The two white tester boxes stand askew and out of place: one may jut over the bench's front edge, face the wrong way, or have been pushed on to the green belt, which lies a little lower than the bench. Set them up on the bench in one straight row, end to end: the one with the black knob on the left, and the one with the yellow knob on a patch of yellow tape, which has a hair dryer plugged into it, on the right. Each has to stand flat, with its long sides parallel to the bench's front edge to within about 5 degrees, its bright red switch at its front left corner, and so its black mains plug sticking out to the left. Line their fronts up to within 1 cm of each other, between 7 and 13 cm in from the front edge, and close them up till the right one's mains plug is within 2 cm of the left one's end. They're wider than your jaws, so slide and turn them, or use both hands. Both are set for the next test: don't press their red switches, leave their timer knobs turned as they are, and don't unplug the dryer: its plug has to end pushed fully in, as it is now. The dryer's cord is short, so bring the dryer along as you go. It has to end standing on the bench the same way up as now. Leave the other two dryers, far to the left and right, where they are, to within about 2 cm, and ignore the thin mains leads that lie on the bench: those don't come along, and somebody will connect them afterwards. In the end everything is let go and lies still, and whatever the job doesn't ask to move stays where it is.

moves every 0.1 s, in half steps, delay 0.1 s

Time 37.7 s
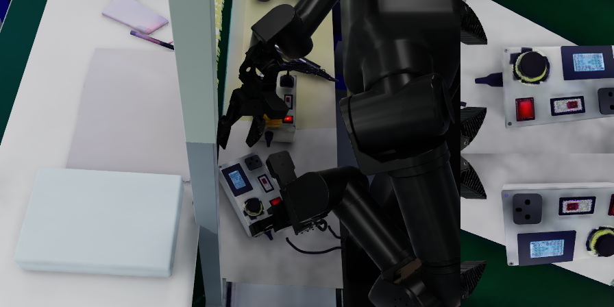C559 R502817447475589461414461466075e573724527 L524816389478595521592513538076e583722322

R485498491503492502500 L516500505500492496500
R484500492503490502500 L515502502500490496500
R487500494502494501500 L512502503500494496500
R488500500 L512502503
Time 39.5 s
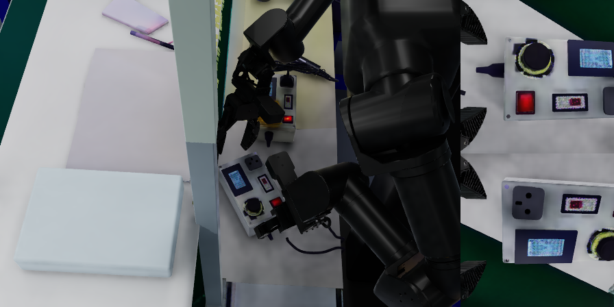C559 R499821445476589461417461460075e569727524 L527820391480596520590509543076e585725326

R510538487 L482538510
R514524481 L484524518
R512510481 L484510518
R509504485 L487502513
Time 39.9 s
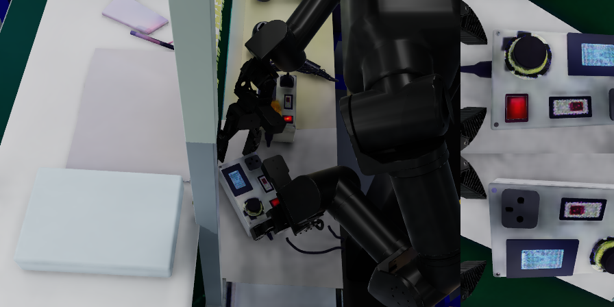C559 R500826443476589462417460461075e569729521 L525826393480596520590510543076e584727329

R513500482498500499500 L489496514501502503500
R519498474495498497500 L487492520505502503500
R532496475495504497500 L489490517505510503500
R544494471495510497500 L491490511505516503500
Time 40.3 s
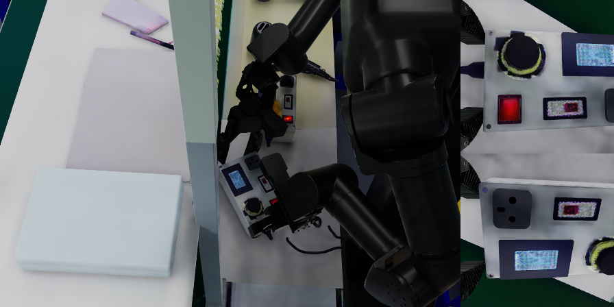C559 R501827442475589462416460462075e571729520 L524826394480596520590510542076e582728330

R565494472495520497500 L494490506505526503500
R577494470493528496500 L497490501505534503500
R586494471492532495500 L500492504505538503500
R580492474493530496500 L503492511503534502500
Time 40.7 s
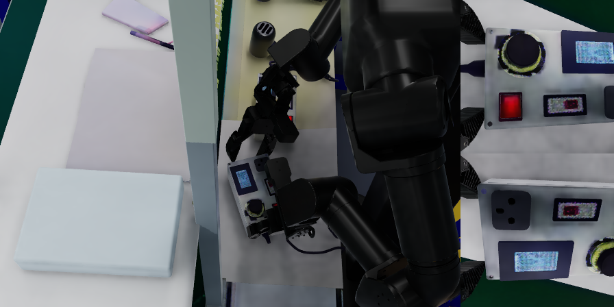C559 R511827443467589469410460481075e582729517 L524826391484596524597511521077e576725322

R557492472493516496500 L501492517504522500500
R547492473492512497500 L501492522504518500500
R543490477494514499500 L501492524506520501500
R545490476495514497500 L503492525506520501500
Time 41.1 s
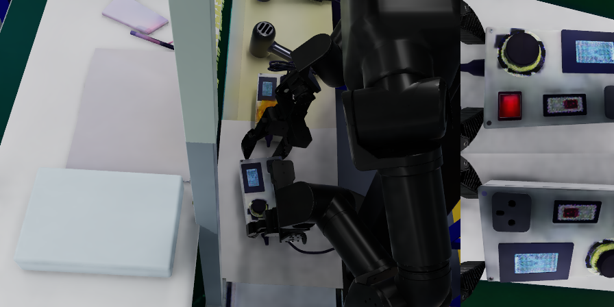C559 R519827443463589473409460492075e590729515 L524826391488596525599510509077e571723318

R536490476492510497500 L504492524504516500500
R530490474492506497500 L503492525504512500500
R525492475494506499500 L505492526507510500500
R520490475494504499500 L505492526507510500500
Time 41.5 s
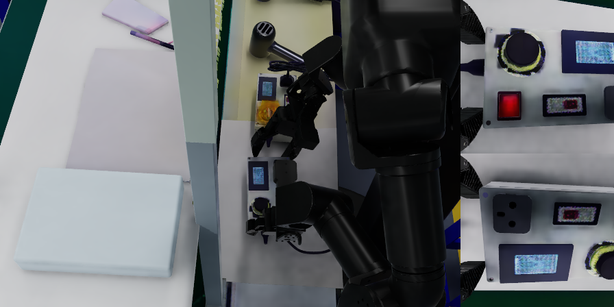C559 R524827444462589476408461500075e595728513 L524826392490596526599511501077e569722317

R522492476494504499500 L505492526506510499500
R520490475494504499500 L506492528506510499500
R520492475494504499500 L506492528506510501500
R516490475493502500500 L507492526506508501500
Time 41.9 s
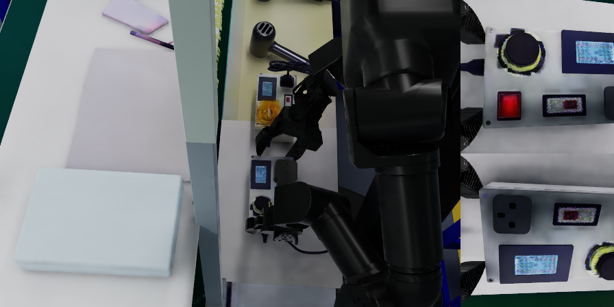C559 R526827444461589478408461504075e598727511 L524826392491596527599510496077e567722317

R511490474491500499500 L507492526506506499500
R507490474492498497500 L507492523506504499500
R505490473494498499500 L507492523506504499500
R507492474494498499500 L507492523507502500500
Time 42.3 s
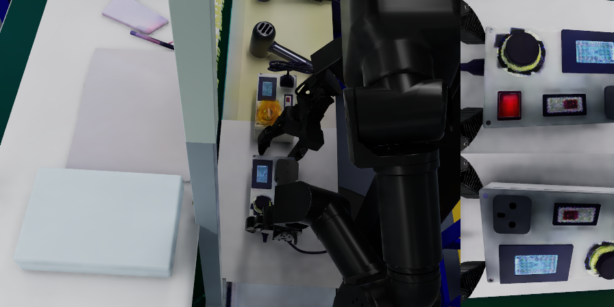C559 R527827445461589479408461506075e599727511 L525826392492596527599510494077e567722316

R505492473493498500500 L507492523507502500500
R504492474493496500500 L507492523506502499500
R506492475496496500500 L507492523506504499500
R507492474496496500500 L506492525506504499500
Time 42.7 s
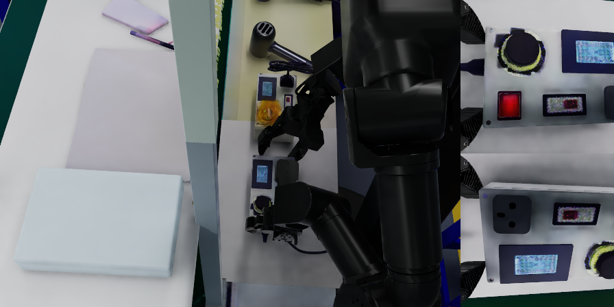C559 R527827445460589478408461506075e599727511 L525826392491596527599511494077e567722316

R505492473494498499500 L506492525506502499500
R505492473493498500500 L507492523507502500500
R505492473493498500500 L507492523507502500500
R505492473494496499500 L507492523506502499500
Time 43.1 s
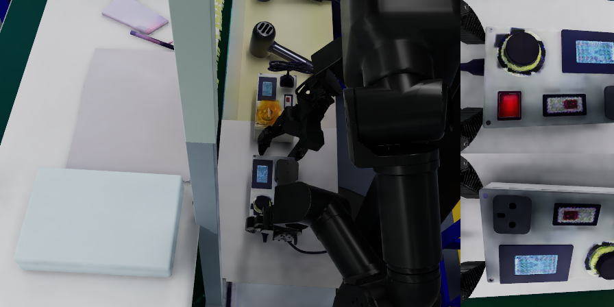C559 R527827445460589479408461506076e599727511 L525826392492596527599510494077e567722316

R505492473494496499500 L507492523
R505490473494498499500 L507492523506502499500
R505490473493498500500 L506492525506502499500
R504490474493498500500 L506492525504502500500
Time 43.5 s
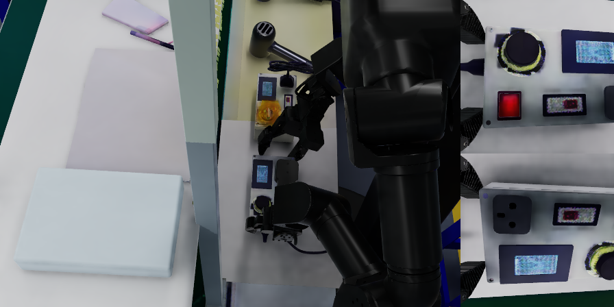C559 R527827445461589479408461506076e599727511 L525826392492596527599510494077e567722316

R507490478493496500500 L506492528506502501500
R506490483494496499500 L508490533507502500500
R507492493496498500500 L507490542507504500500
R506492499 L508490547506504499500
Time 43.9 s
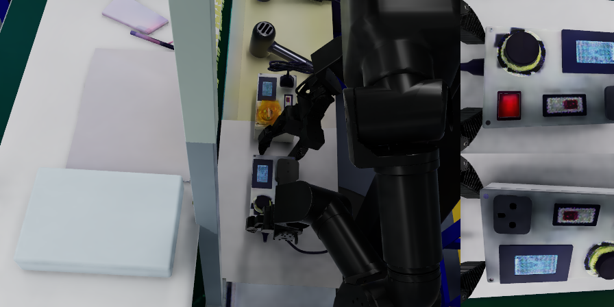C559 R528827446460589478408461506076e599726512 L525826393491596527599511494077e567723317

R508492503494498499500 L509490553507502500500
R507492500494496499500 L509490550507502500500
R504492493494496501500 L507490542507502500500
R505490489494498501500 L506490539507502500500
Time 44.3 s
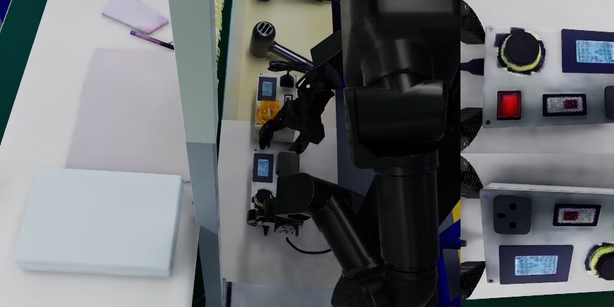C559 R528827449461589478408461506076e600724515 L525826397491596527599511494077e567725320

R505490489494498499500 L506492539506504499500
R505492489494498499500 L506492539506504499500
R505492489494498501500 L507490538507502500500
R505492489494498501500 L507490538507502500500
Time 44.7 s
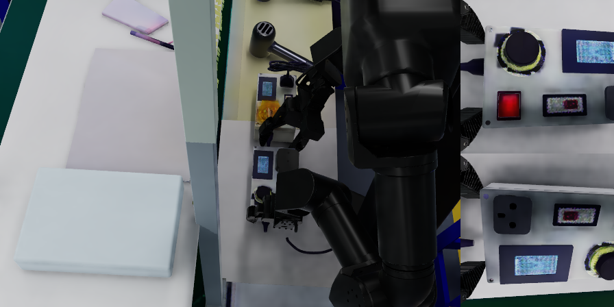C559 R528827452460589479408461506076e600723516 L525826399492596526599510494077e566726322

R505492489494496499500 L507490538507502500500
R505492484494496499500 L507490535507504500500
R504492482496498500500 L507490530506504499500
R505492477 L506490528506502499500
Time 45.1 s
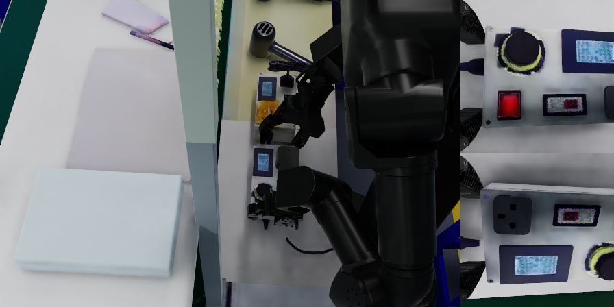C559 R528827453461589478408461506076e600722518 L526826401492596527599510494077e566727323

R505492477494498499500 L506490528507502500500
R505490477494498499500 L505492526507502500500
R505490477493498500500 L505490526507502500500
R503492476493498500500 L505490526507504500500
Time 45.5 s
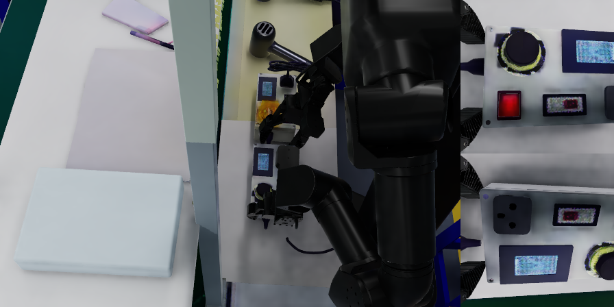C559 R529827454460589479408461506076e600722518 L526826401492596527599510494077e566727323

R503492476496496500500 L506490525507502500500
R503492476496496500500 L506490525507502500500
R504492474494498499500 L506490525506502499500
R504492474493498500500 L506490525506504499500
